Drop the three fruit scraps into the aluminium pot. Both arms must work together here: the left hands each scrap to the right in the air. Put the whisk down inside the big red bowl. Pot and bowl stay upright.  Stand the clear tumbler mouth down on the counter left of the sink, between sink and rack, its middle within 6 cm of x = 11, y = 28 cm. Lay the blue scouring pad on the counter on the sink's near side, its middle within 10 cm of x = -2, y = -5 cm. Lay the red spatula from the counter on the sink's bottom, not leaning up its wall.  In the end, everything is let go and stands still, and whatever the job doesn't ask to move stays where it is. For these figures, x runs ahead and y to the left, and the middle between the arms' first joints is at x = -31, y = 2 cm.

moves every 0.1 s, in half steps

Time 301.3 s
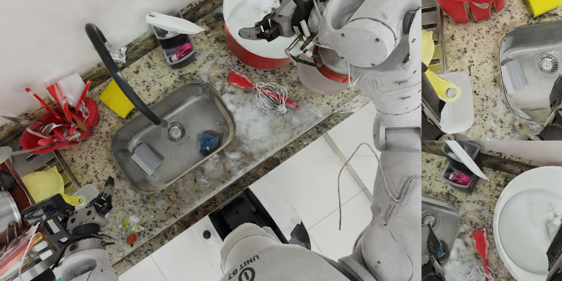C587 R525618333439560552564499577121e615626264 L419644233465559573590500543121e438653123

R508510488499498497500 L507512495493502496495
R517522480497496496500 L517522489486504493495
R527536469495494493500 L524536479478508491495e463462485
R533546463496494491500e563476469 L529544470472510488495e455450479
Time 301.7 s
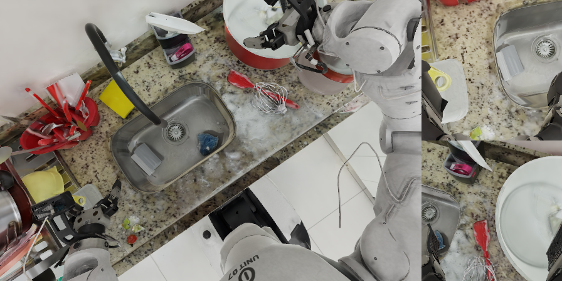C587 R528622328438562548561499579121e621625261 L424649230473569567592499539115e434649122

R537550458496492491500e573466463 L524546458470510489495
R542558457495492488500 L524544454471510487495
R529542470496496491500 L515528467480506492495e462442474
R527540469495496493500 L508526462480504494495e467442472
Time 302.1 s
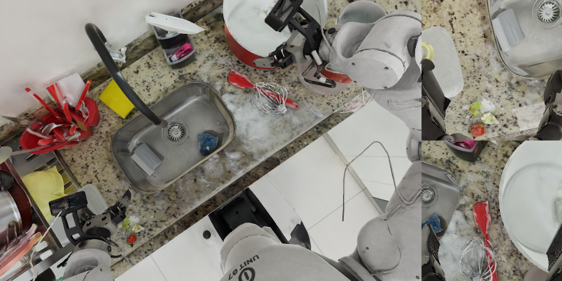C587 R534630320439566544557498582121e633619254 L428657222483582554594498534109e427639117

R529546461495494493500 L515534449475508492495
R530542468497494492500 L512528454479508494495
R528544467496494494500 L511528452479508494495e483452471
R530546464495494493500 L513532439477508493495e484444465
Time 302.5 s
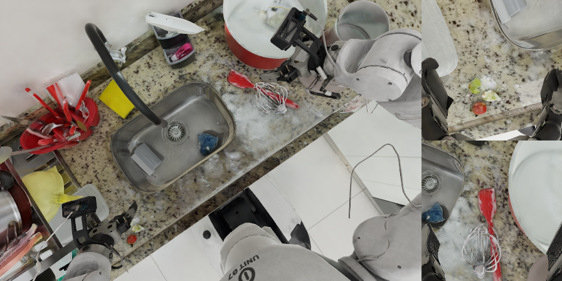C587 R539636314439568540553499585121e642607246 L432663212491591541596497528102e424630112

R533548465495496488500 L507528443479506494495
R531546466496496491500 L508528441479508494495
R529544465496496494500 L506528436479508494495e493440465
R531542466496496494500 L504530430478508495495e491422460
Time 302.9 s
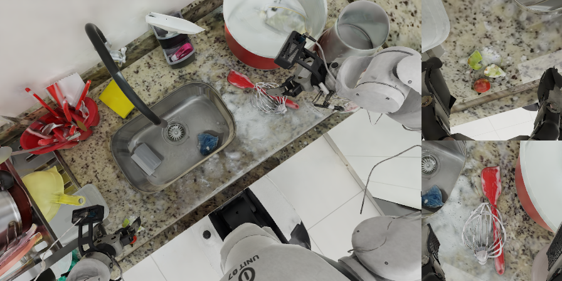C587 R545645307441572536551498586121e645590239 L434668199498596528597495524096e422620105

R519520480 L499518454485506499495
R514514485498498499500 L500518460487506498495
R513512484498496499500 L502518456489506499495e498426479
R516516481 L499518454488504501495e497412480
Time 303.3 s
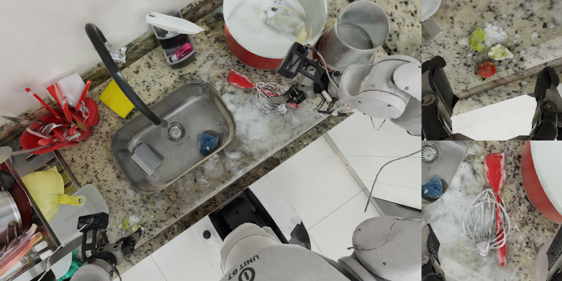C587 R548649303441574533549499587121e646585236 L434672191500598520598496520090e422608101

R512510486 L497516458487504503495
R508508488 L501514467491504500495
R504502493 L503508481496502500495
R504502493500498500500 L501508485496502503495
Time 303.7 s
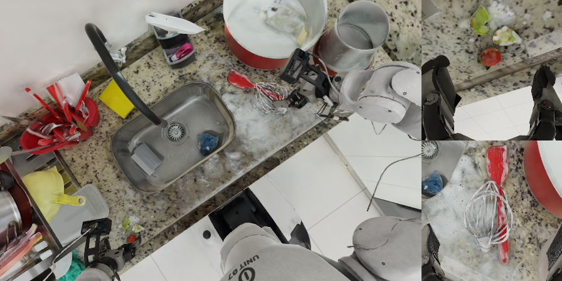C587 R549651301442574533548499588121e646583234 L434674185499599515598498519083e422598099

R504504493 L502508487496504503495
R505504494 L503510486495504502495
R505504494 L505510487497504501495
R505502494500498500500 L505510489497502501495e502478501
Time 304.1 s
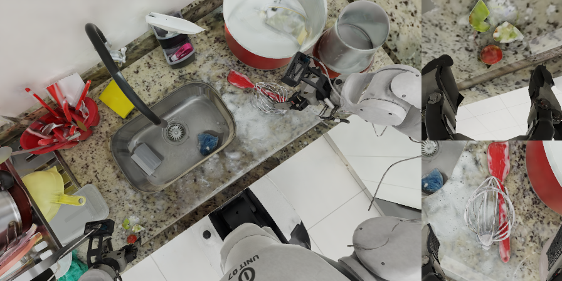C587 R551653300441574532548499588121e646581233 L434675183498599513599500516077e422595099

R505502494 L501510485496502503495
R505502496 L503510486497502501495
R502500496 L499506488497502501495e503512495
L502502496498502499495e502530492
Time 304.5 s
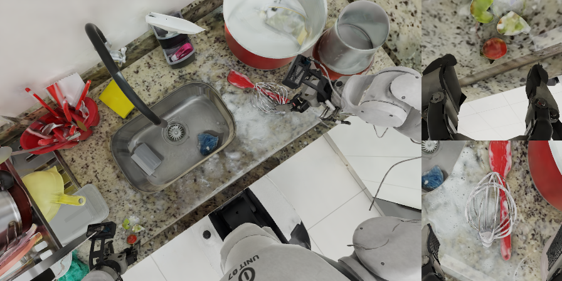C587 R551653299441575532547500588121e646581232 L434677181497599511599501515071e422591099

R498496499 L505498507501502498495
L501500503500500500495
L502502501500500500495
L500500500500500500495
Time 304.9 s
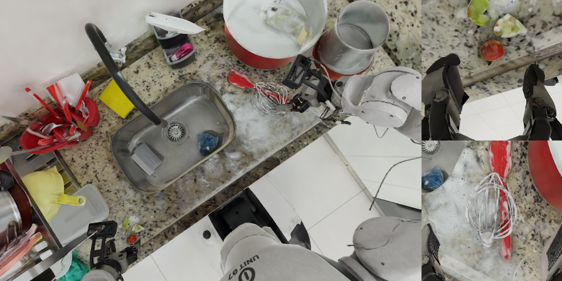C587 R551653299441574532547499588121e647580232 L434677181498599511599501515064e422594099

L500500500500500500495
L500500500500500500495
L500500500500500500495
L500500500500500500495
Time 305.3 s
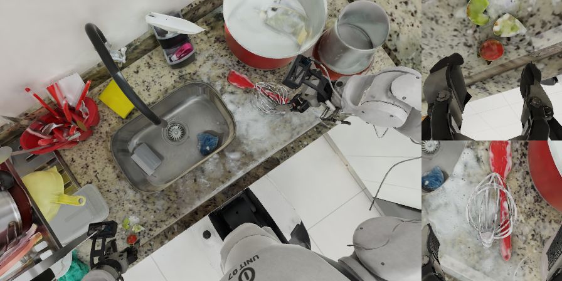C587 R551653299441574532547499588121e647580232 L434677181498599511599500515058e422594099

L500500500500500500495
L500500500500500500495
L500500500500500500495
L500500500500500500495
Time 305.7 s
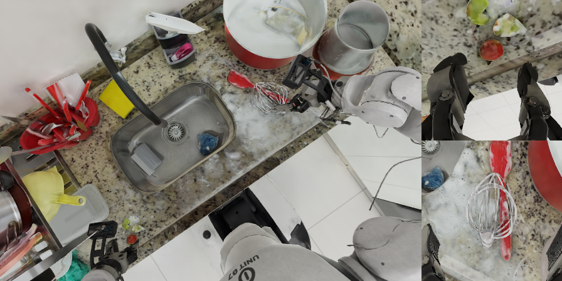C587 R551653299441574532547499588121e647580232 L434677181498599511599500515052e422594099

L500500500500500500495
L500500500500500500495
hold
hold
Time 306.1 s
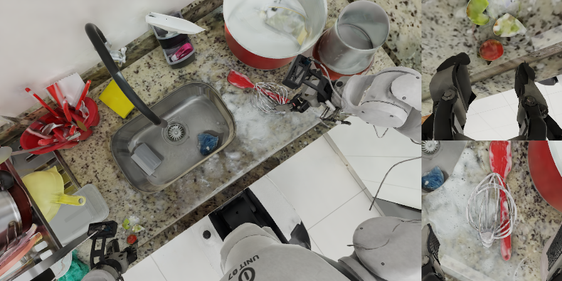C587 R551653299441574532547499588121e647581232 L434677181498599511599500515047e422594099

hold
hold
R498524499
R494546499
R492568494
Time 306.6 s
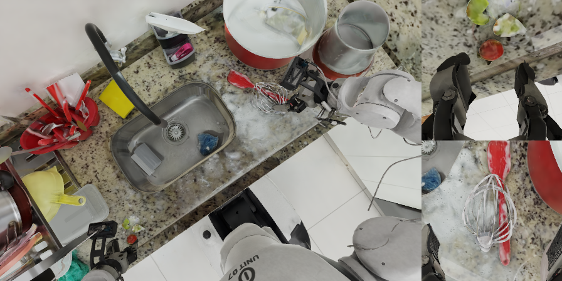C587 R550657299441573533547498588121e646583234 L434677181498599511599500515046e422594099

R496578491
R502582492
R505582496
R505574496
